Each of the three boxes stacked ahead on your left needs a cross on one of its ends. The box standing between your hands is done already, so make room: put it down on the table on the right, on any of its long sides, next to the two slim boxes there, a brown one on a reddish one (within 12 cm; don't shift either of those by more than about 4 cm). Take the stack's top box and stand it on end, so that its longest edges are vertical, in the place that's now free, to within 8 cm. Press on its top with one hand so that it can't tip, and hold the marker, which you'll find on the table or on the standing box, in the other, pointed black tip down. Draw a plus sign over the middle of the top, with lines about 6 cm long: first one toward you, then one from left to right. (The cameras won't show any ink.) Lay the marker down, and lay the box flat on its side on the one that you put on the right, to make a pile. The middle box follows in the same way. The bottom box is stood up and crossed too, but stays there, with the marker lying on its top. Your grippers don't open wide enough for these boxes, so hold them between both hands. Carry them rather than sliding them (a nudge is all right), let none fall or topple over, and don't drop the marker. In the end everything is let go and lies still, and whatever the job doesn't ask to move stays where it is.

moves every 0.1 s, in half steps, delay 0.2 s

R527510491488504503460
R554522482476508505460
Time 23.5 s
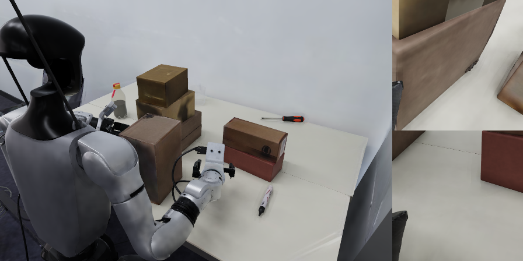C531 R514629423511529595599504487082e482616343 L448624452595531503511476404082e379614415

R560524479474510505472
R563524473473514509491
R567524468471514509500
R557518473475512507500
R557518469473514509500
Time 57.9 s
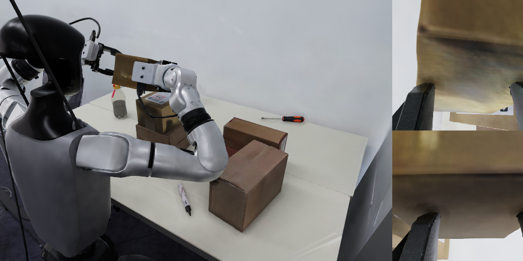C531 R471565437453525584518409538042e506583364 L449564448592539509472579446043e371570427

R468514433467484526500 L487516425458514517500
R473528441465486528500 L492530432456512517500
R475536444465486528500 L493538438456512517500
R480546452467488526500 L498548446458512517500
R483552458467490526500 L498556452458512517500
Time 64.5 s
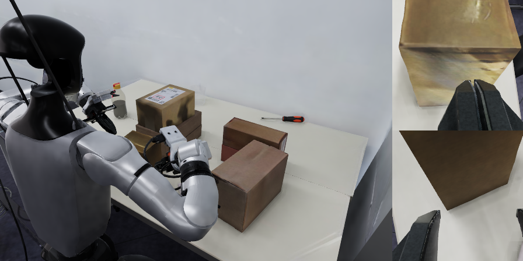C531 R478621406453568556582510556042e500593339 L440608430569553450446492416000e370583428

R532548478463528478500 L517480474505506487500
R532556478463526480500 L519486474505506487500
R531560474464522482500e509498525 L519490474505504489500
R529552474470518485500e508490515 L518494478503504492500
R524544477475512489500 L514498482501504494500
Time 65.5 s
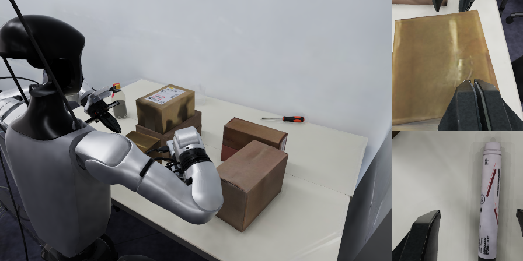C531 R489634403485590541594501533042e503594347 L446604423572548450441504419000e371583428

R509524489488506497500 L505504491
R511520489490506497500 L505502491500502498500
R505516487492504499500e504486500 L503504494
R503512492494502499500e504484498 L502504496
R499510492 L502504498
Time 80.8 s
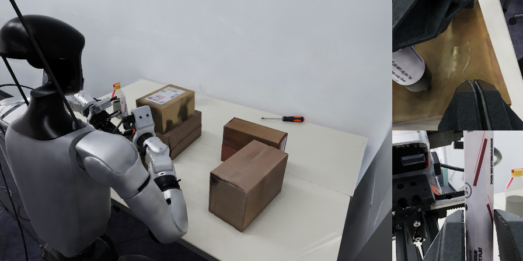C531 R448595432439482577578503563015e487615352 L447611422573546450440507420000e371588427

R528506481 L498506500
R539504475 L498506500
R530506480 L498506500
R526504485 L498506500
R524506485 L498506500
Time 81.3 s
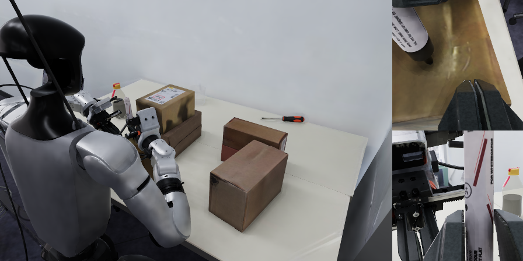C531 R453595428439482577578503563015e489613348 L447611422573546450440507420000e371588427

R528506483 L498506500
R523506487 L498506500
R519506490 L498506500
R517506492 L498506500
R519506492 L498506500
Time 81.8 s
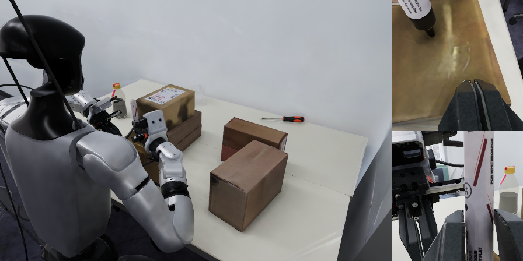C531 R457595425438482577578503563015e490611344 L447611422573546450440507420000e371588427

R519506492 L498506500
R519506492 L498506500
R517506492 L498506500
R511506495 L498506500
R506506497 L498506500
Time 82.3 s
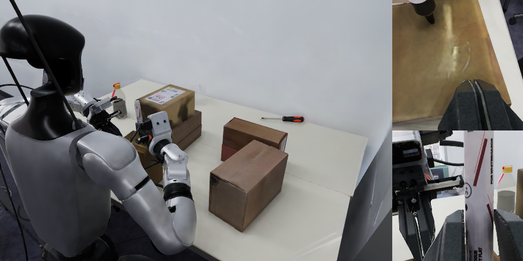C531 R461595423438482577577503563015e490610342 L447611422573546450440507420000e371588427

R504506500 L498506500
R504506500 L498506500
R504506500 L498506500
R504506500 L498506500
R504506500 L498506500
R502504500 L498506500
R502504500 L498506500
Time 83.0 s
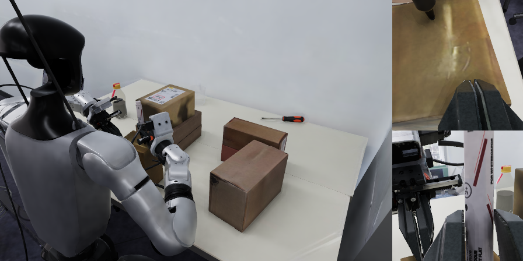C531 R461595423439481577578503563015e491609341 L447611422573546450440507420000e371588427

R500504502 L498506500
R500504500 L498506500
R500504500 L498506500
L498506500
L498506500
L498506500
R500494500 L498506500
R500486500 L498506500
R500474500 L498506500
R498464500 L498506500
R504462500500502496490 L498506500
R510462499499502492490 L498506500
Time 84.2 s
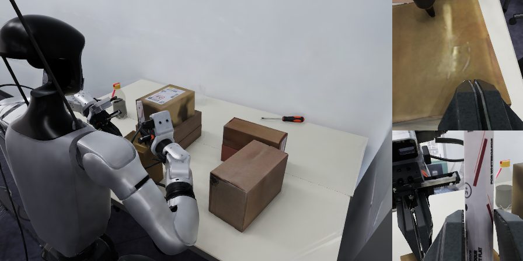C531 R462594423439487578578506562015e493606341 L447611422573546450441507420000e371588427

R530480499488506483490 L498506500
R544490501481510478490 L498506500
R557506501475512473490 L498506500
R557512505475514475490 L498506500
R559526505473514475490 L498506500
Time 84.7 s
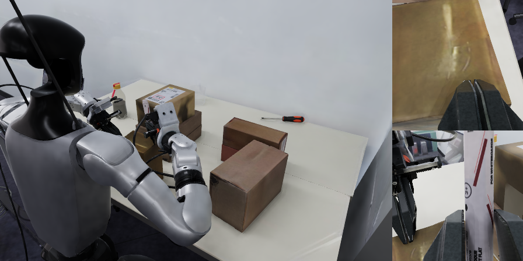C531 R469595423443508582582503557015e498599340 L447611422573546450440507420000e371588427

R559536507471516477490 L498506500
R555546504471514477490 L498506500
R550556500469514477490 L498506500
R541564493467512478490 L498506500
R537568490467512478490 L498506500
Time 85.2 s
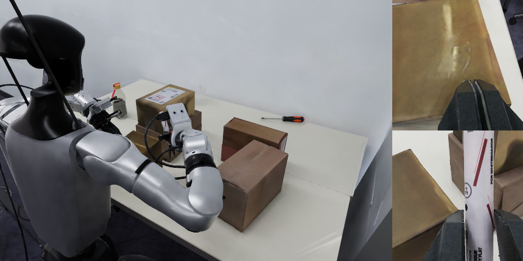C531 R481607422455540580588502548015e502590340 L447611422573546450440507420000e371588427

R523542493480508486490 L498506500
R521542488480508486490 L498506500
R520548480476506485490 L498506500
R516538484480504486490 L498506500
R512540479480502486490 L498506500
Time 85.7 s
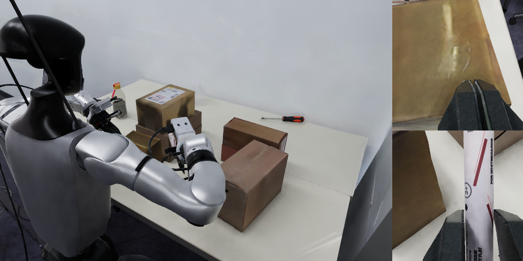C531 R487621417467563570591502541015e504587342 L447611422573546450440507420000e371588427

R513544472476502485490 L498506500
R511536477480502486490 L498506500
R511536471478500486490 L498506500
R510538467476500485490 L498506500
R509532473480500486490 L498506500
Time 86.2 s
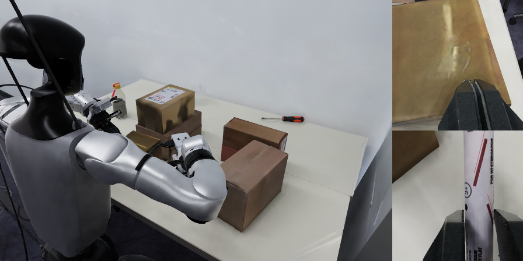C531 R489632410475579556592502539015e504587343 L447611422573546450440507420000e371588427

R507530477482500488490 L498506500
R504526481485498492490 L498506500
R502522486485496492490 L498506500
R503516492489498493490 L498506500
R502510498493498495490 L498506500
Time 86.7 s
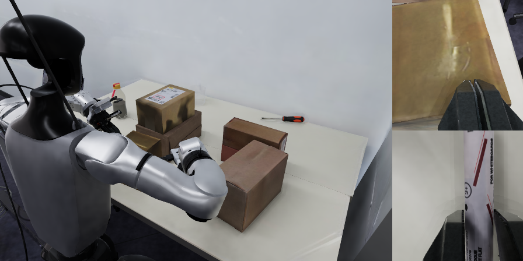C531 R491640401482590539592502538015e504587344 L447611422573546450440507420000e371588427

R503510506 L498506500
R500508514 L498506500
R500510516506498499490 L498506500
R498508516 L498506500
R498510516506498499490 L498506500
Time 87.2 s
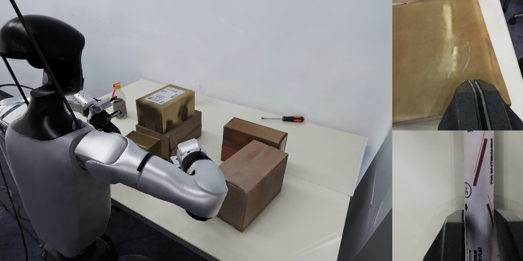C531 R492644399484593533592502538015e504588346 L447611422573546450440507420000e371588427

R496506517 L498506500
R496500519506498499490 L498506500
R498494518506500499490 L498506500
R498494518506500501490 L498506500
R498494516508500501490 L498506500
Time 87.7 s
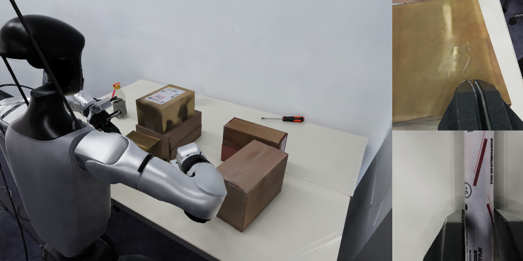C531 R491647399485594532592502539015e504589346 L447611422573546450440507420000e371588427

R500492516508498501490 L498506500
R498492514506498501490 L498506500
R499494510 L498506500
R501496506 L498506500
L498506500
